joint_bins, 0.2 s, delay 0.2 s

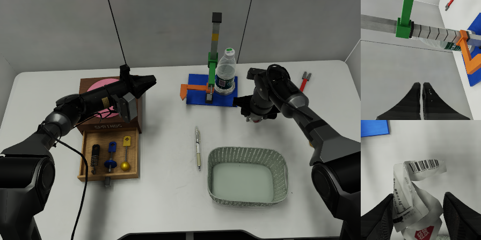R joints 17 121 -98 -8 63 32, 447 -197 110, 19 -4 -98, -20 -98 0, 43. L joints -2 122 -82 78 -57 28, 510 95 200, 49 -85 -18, -24 7 -97, 0. Camera 11 6 880, 48 2 -88, -2 -100 -3

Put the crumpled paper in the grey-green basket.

131 122 132 129 128 131 84 128 128 128 128 128 128 0
